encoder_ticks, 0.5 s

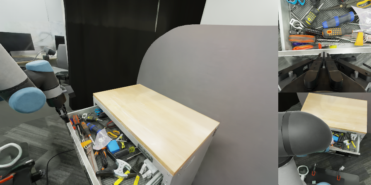R joints -163 -70 140 -172 -93 18, 369 236 -24, 19 1 -98, -3 -100 -1, 1. Camera 316 -367 383, 61 68 -40, 77 -63 9
188,1257,3646,95,992,2253,1

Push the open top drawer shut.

190,1232,3719,17,982,2222,0
